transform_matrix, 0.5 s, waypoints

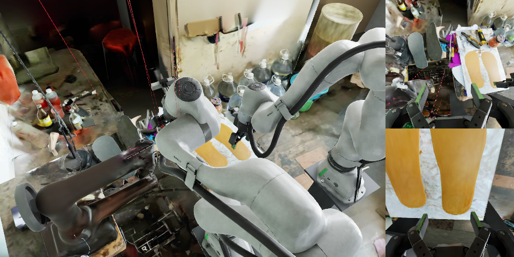R 305 22 82, -7 12 -99, 15 -98 -13, 90. L 347 353 397, 48 -2 -88, -1 -100 2, 90. Camera -266 591 1173, 55 -30 -78, -47 -88 1
right matrix: 0.986 0.149 -0.072 0.305 0.156 -0.981 0.117 0.022 -0.053 -0.127 -0.991 0.082; gripper: 0.090
left matrix: 0.876 -0.005 0.483 0.347 0.007 -1.000 -0.024 0.353 0.483 0.024 -0.875 0.397; gripper: 0.090

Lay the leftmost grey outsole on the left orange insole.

right matrix: 0.999 0.041 0.009 0.344 0.036 -0.943 0.330 -0.185 0.022 -0.329 -0.944 0.153; gripper: 0.091
